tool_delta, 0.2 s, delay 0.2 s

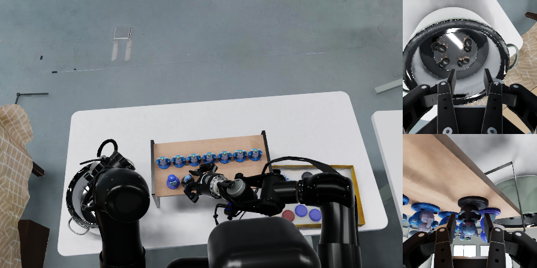R -67 1100 372, -60 70 39, -53 1 -85, 43. L -333 1078 297, -29 96 -1, -63 -19 -75, 44. Camera 1278, -2 90 44, 100 2 0

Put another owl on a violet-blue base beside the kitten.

R490498476500500500501 L500500500500500500501
